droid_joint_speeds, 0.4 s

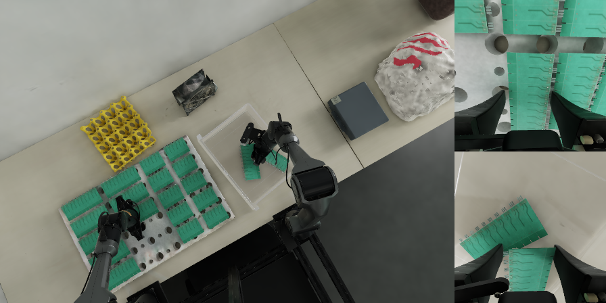R joints -13 107 -53 19 46 -63, 285 -314 28, -4 22 -97, 58 -79 -20, 73. L joints -19 103 -54 0 43 -111, 289 198 52, 3 -1 -100, 100 3 3, 66. Camera 194 -121 1111, 13 -8 -99, -48 -88 0

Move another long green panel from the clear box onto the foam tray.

[0.00, 0.00, 0.00, 0.00, 0.00, 0.00, 0.25, -0.15, -0.12, -0.20, -0.03, 0.28, 0.15, 0.34]
